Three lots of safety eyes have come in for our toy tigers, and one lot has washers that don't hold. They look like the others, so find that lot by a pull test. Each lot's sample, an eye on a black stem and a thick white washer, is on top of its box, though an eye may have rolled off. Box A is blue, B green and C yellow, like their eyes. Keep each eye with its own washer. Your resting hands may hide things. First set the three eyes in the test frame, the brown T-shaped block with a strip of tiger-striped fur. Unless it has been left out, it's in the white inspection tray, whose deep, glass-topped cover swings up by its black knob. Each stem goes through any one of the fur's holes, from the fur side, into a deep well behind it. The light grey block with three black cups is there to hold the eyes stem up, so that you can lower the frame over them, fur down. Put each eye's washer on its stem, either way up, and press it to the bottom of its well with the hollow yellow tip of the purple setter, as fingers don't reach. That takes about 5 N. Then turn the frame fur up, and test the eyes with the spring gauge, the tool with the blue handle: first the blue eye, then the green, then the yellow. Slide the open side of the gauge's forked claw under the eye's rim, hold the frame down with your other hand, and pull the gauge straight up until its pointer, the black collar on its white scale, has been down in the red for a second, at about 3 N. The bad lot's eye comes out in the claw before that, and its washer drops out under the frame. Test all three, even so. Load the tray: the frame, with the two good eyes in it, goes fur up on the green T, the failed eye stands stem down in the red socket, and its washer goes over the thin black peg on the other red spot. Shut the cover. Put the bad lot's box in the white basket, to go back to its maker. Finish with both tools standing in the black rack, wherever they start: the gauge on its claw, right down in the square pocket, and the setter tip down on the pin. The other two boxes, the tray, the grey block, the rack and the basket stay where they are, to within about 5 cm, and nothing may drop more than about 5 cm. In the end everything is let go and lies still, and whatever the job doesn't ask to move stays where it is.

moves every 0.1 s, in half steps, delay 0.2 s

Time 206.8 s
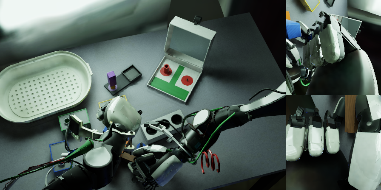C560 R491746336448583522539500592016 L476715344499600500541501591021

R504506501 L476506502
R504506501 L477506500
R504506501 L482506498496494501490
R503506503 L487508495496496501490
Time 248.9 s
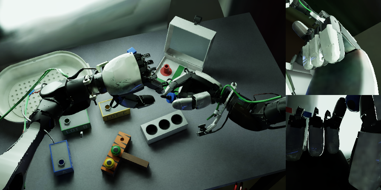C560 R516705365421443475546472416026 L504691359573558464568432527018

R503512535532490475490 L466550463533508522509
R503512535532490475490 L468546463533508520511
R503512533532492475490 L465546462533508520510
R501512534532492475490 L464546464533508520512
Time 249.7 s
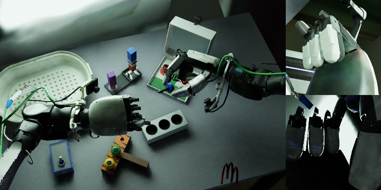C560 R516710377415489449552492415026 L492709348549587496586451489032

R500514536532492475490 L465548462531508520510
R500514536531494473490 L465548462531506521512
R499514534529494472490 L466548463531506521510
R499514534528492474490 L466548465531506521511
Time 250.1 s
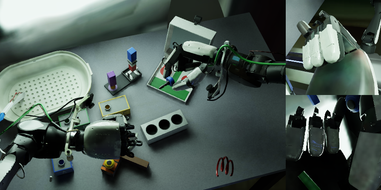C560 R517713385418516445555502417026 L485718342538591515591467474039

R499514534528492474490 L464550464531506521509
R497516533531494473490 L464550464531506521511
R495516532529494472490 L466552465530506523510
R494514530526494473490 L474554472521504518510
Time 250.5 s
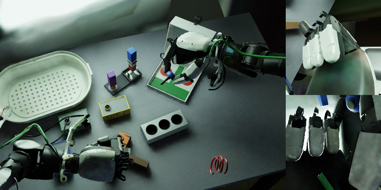C560 R517716392426542448560508420026 L479727336526589537592487464045

R495516532529492472490 L482558479513502511508
R496514530527492471490 L493538489505500504506
R496514530527492471490 L501520496497500501505
R496516530528494469490 L504502501498500499505
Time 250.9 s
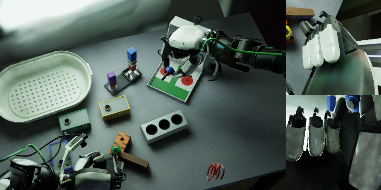C560 R518719398438565455565510425026 L475737331519586547592501461050

R494516530528494469490 L501498503501500498505
R493514527527494471490 L500500500501500498505
R491514526525492471490 L500500500500500500505
R493514527526494469490
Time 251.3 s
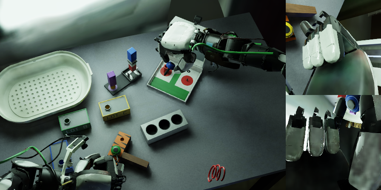C560 R518722404455583467570510430026 L475737332519586546592500461050

R491514526523494470490
R491514526526492469490
R489514524523494470490
R489514524526494469490
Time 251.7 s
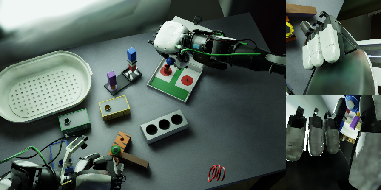C560 R518724410476595481575506434026 L475737332519587546592500461051

R490514522523496472490
R490510516516496480490
R491514507508496488490
R495516502505498493490
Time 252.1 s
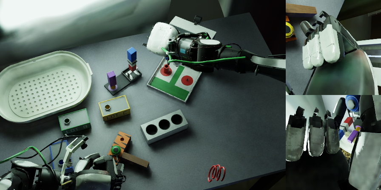C560 R517726415493600495578502437026 L475737332519587546592500461051

R499518504505500493490
R499518504505500493490
R497518503505498493490
R497516501504498495490
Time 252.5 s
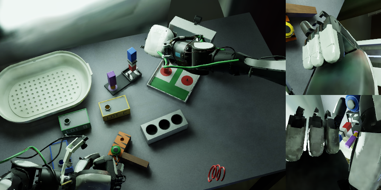C560 R517729416498600499578501437026 L475737332519587546592500461051

R498508499
hold
hold
hold
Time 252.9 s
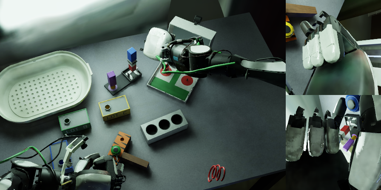C560 R517731416500600500578500438026 L475737332519587546592500461051

hold
R495506502499500502490
R492510506496500505490
R494508506
R497504503
hold
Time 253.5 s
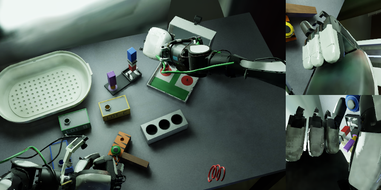C560 R516732417498600499578501438026 L475737332519587546592500461051

hold
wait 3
R500504500
R500508500
R500512500
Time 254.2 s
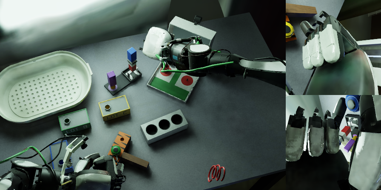C560 R516732417498600499578501438026 L475737332519587546592500461051

R498514499
R498510499
R499510502
R499512502
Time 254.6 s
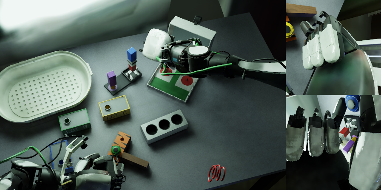C560 R516734417498600499578501437026 L475737332519587546592500461051

R501510503
R501510503
R499510502
R501508503
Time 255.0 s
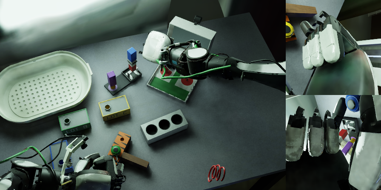C560 R516736417497600498578501437026 L475737332519587546592500461051

R499510502
R502514501
R500500500500500500490
R500500500
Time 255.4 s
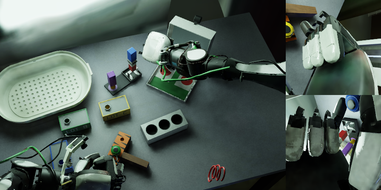C560 R515737418497600499578502437026 L475737332519587546592500461051

R497496501
hold
hold
hold
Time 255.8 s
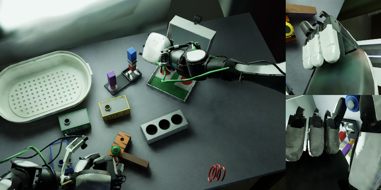C560 R516738417497600498578501437026 L475737332519587546592500461051

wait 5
R500502500
R500504500
R502508501
R501512498
R501512498
R503512499
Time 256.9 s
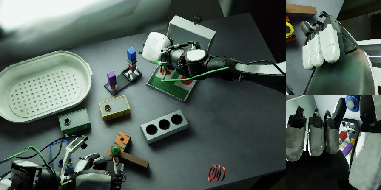C560 R516739418496600498578502437026 L475737332519587546592500461051

R502508501
R503506499
R503508499
R503508499
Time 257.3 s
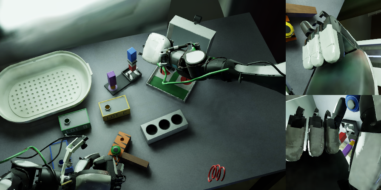C560 R515739418496600499578502437026 L475737332519587546592500461051

R503506499
R503506497
R501506496
R501506496
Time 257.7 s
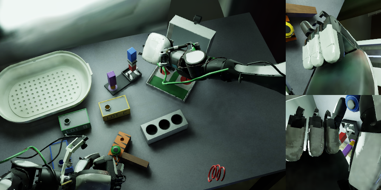C560 R515739418497600499578502437026 L475737332519587546592500461051

R500500500
hold
hold
hold
hold
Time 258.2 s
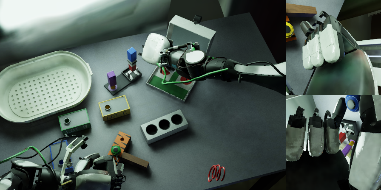C560 R515739418497600499578502438026 L475737332519587546592500461051

R500500500499500502521
R500500500500500500521
R502500501502500501516
R497496501502500501510
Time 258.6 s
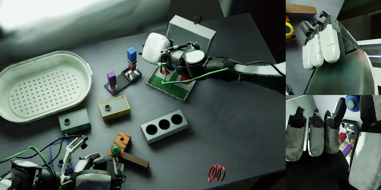C560 R516740418497600498578501437031 L475737332519587546592500461051

R499494504503498499507
R497496501500500500506
R498498499499500502505
hold
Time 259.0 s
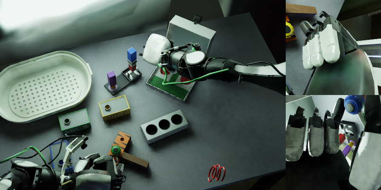C560 R516740418497600499578501437037 L475737332519587546592500461051

R499474502 L499504502
R500458500 L501508503
R497454497 L504508501
R503476499497504503500 L502518501
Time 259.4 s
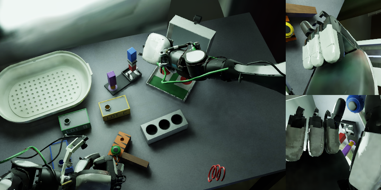C560 R515736418498600500579501439037 L475737332519587546592500461051

R504494499 L500526500
R504500501 L501528498
L503518499
L503514499
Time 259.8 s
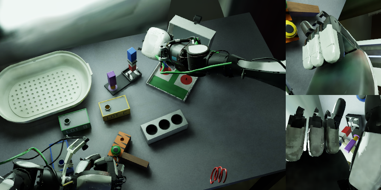C560 R515733418496600499578502437037 L475741332519587546592500461051

L502514501
L501518498
L502518501
L501518498
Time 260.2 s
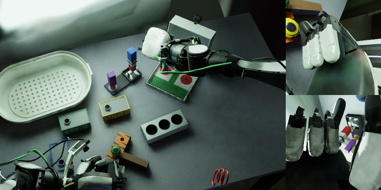C560 R515733418496600499578502437037 L475743332519586546592500461051

L503512499
L501508498
hold
hold
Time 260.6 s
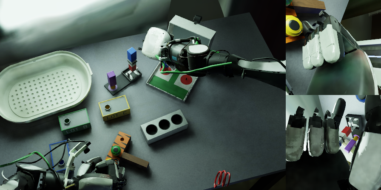C560 R515733418496600498578502437037 L475746332519587546592500461051

hold
hold
L500500500503500499466
L500500500503500499466
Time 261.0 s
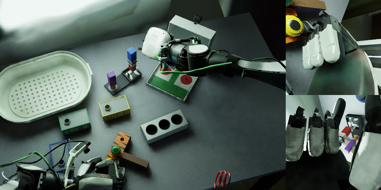C560 R515733418496600498578502437037 L475746332519587546592500461051

L501500498500500500476
L501500498500500500486
L500500500500500500486
L500500500500500500486
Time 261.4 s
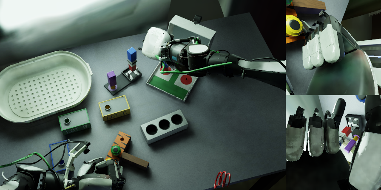C560 R515733418496600499578502437037 L475746332520586547592500461037

R491480488500502500496 L500492500
R482460479500506500500 L500482500
R469442468499508502500 L500476500
R465438462499508502500 L499468502
R465440460500506500500 L501464504
R457436449500510500500 L495450496502498501490
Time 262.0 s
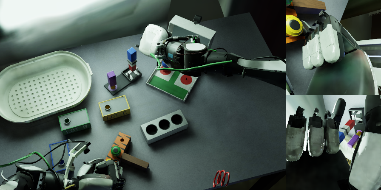C560 R512724414497600499575502433037 L475744331519587545592500461037

R443432433498512499500 L491440488499498502490
R432460427500512500500 L478452467496500505490
R430492427500510500500 L465472449493500508490
R442512435501508496500 L464486439490500511490
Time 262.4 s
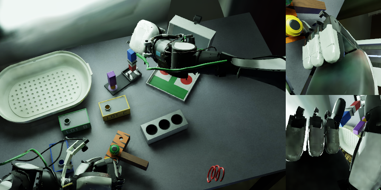C560 R504712405497600500568502427037 L474736329517588544592501462037

R450530444499506496500 L465488437490498511490
R452544449501506498500 L468488440490498509490
R457550453501506498500 L467492444490498509490
R471536469 L478492465494498506490
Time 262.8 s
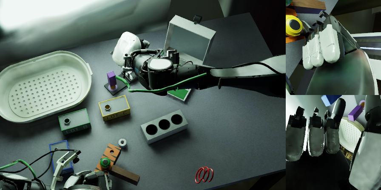C560 R495717394498600500564501423037 L467735316510593537592505462037

R476528477501502498500 L491490488
R479528480 L499492502
R483526483501504498500 L501494504
R485526482 L501494503
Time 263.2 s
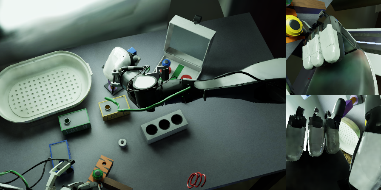C560 R490723389499600500562501421037 L464735311507594533592507462037

R484520484 L503494503
R486516486 L501494503
R491514490500502500500 L501496503
R491514490 L501496503
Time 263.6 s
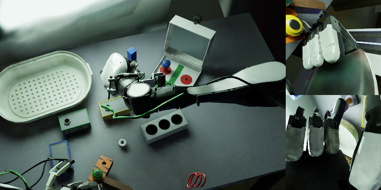C560 R488727387500600500561500420037 L464734311507594533593506463037

R491514490
R491514488
R494508492
R495504496
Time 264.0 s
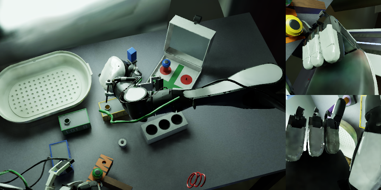C560 R487730385500600500560500420037 L464734312507594534593506463037

hold
hold
hold
hold
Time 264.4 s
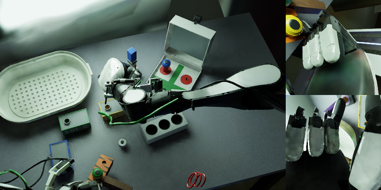C560 R487730385500600500559500420037 L464734312507594534593506463037

hold
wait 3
R497504473
R493510449
R489514428
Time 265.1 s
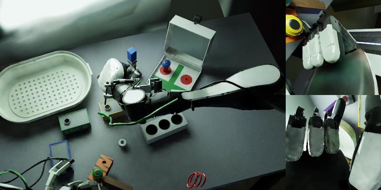C560 R487730385500600500559501419037 L464734312507594534593506463037

R482516417
R483516416
R486514421
R487514428
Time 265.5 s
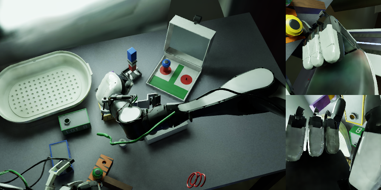C560 R485733371500600500558500419037 L464734312507594534593506463037

R488510438
R490508450
R494506464
R496510475
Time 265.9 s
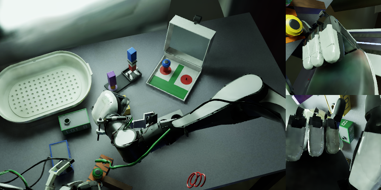C560 R483735360500600500559500419037 L464734312507594534593506463037

R497514480
R497514484
R497512484
R496510486
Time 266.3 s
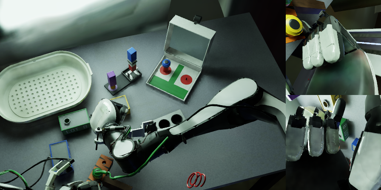C560 R482738355500600500559500420037 L464734312507594534593506463037

R498510489
R498512489
R499510491
R499504496
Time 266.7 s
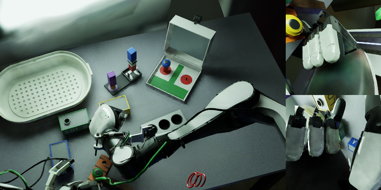C560 R482740353500600500560500420037 L464734312507594534593506463037

hold
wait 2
R501504496503502499500
R503510491
R501520490
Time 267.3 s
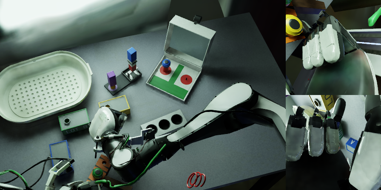C560 R482740352500600500559500419037 L464734312507594534593506463037

R501526492
R501524498
R500514500
R498512499
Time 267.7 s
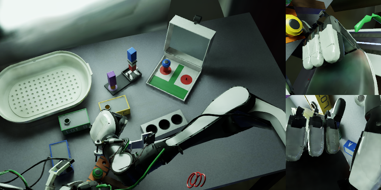C560 R483744351501600501559500419037 L464734312507594534593506463037

R498514499
R501518498
R501518498
R498516499
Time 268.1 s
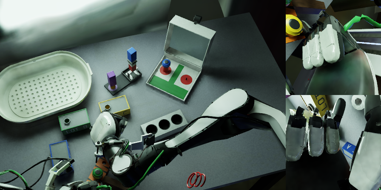C560 R482747351500600501559501419037 L464734312507594534593506463037

R498508499
R499504497
R499504497
R499504497
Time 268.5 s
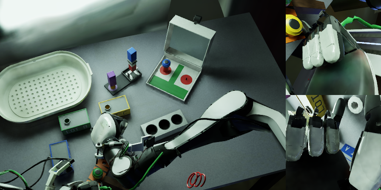C560 R482748351501600501558501419037 L464734312507594534593506463037

R498504499
R498504499
R500504500
hold
R500498500
R499492497
R499492497498498499471
R498494499500498500471
R499494502500500500481
R501494503500502500489
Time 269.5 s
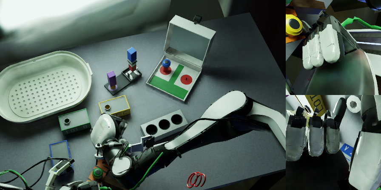C560 R482748351501600500559500420022 L464734312507594534593506463037

R503494503502502501489
R502494505503500499489
R502478505
R504462506
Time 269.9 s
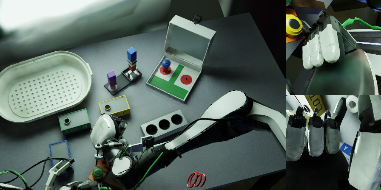C560 R482748351501600500559500419022 L464734312507594534593506463037

R524442529501512503490
R545432552500522500490
R560444566501526498490
R559456567502526501490
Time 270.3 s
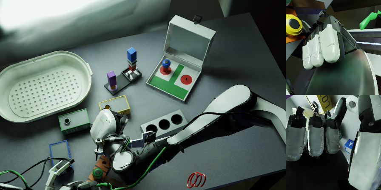C560 R485739353500600499556500417022 L464734312507594534593506463037

R557466562502524501490
R538480537501514498490
R535482538501514498490
R543480547500518500490
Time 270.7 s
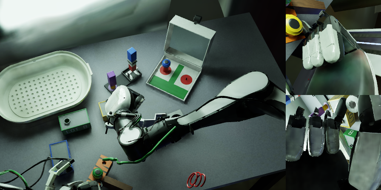C560 R495732365501600501542501409022 L464734312507594534593506463037

R551476554500522500490
R540484542500516500490
R542490544502518501490
R546492550500520500490
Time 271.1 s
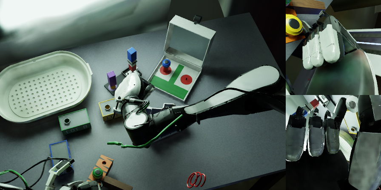C560 R502728373500600501533500405022 L464734312507594534593506463037

R553490559500522500490
R540492544500516500490
R542498544501518498490
R547506548501520498490
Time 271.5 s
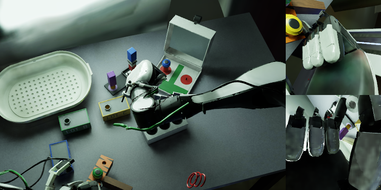C560 R510727381500600501522500402022 L464734312507594534593506463037

R552508557500522500490
R539504541500516500490
R542508542501518498490
R545516546500520500490
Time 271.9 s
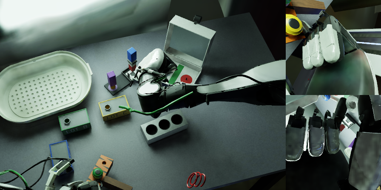C560 R517728390500600501510501401022 L464734312507594534593506463037

R552524552500522500490
R536516536501514498490
R540516537501514498490
R537518539500516500490
